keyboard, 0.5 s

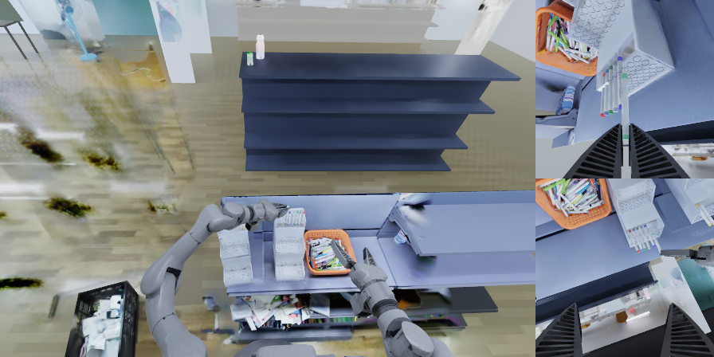R 297 763 421, -7 36 93, -95 -32 5, 119. L 101 903 692, 67 52 52, -60 -2 80, 9. Camera 1309, 1 71 70, 100 -2 0

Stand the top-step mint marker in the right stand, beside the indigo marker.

L> f38 x6
